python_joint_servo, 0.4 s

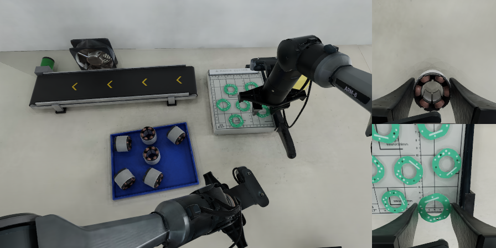R joints 12 118 -88 2 62 11, 404 -216 47, 1 0 -100, -1 -100 0, 42. L joints -69 116 -67 1 27 -1, 158 -97 3, 11 -29 -95, -93 -37 0, 44. Camera 89 9 589, 46 -2 -89, -4 -100 0
right.servo_j([0.203, 2.068, -1.534, 0.027, 1.084, 0.190])
right.gripper.move(0.042)
left.servo_j([-1.211, 2.027, -1.176, 0.017, 0.477, -0.009])
left.gripper.move(0.044)

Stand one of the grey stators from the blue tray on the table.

right.gripper.move(0.035)
left.servo_j([-1.216, 2.061, -1.165, 0.021, 0.430, -0.013])
left.gripper.move(0.034)
